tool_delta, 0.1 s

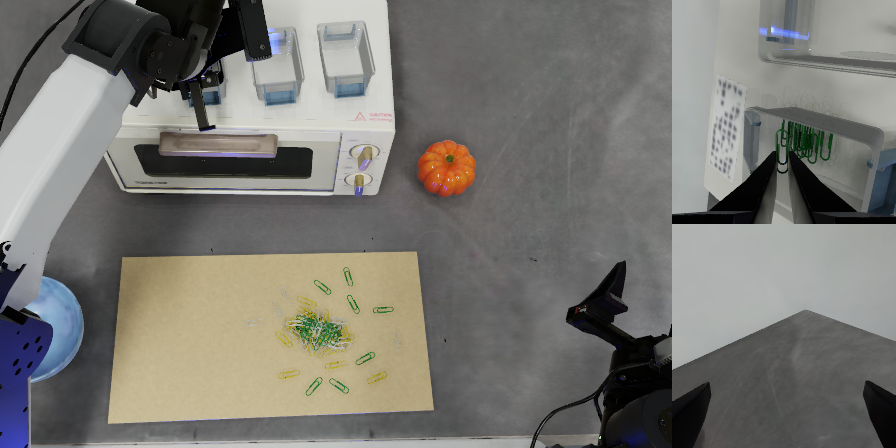R 398 660 228, 37 7 92, 88 30 -38, 88. L -115 610 486, 0 78 62, 21 61 -77, 6. Camera 857, 7 91 41, 100 -7 0

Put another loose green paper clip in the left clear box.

R500500500500500500500 L501498497500500500515
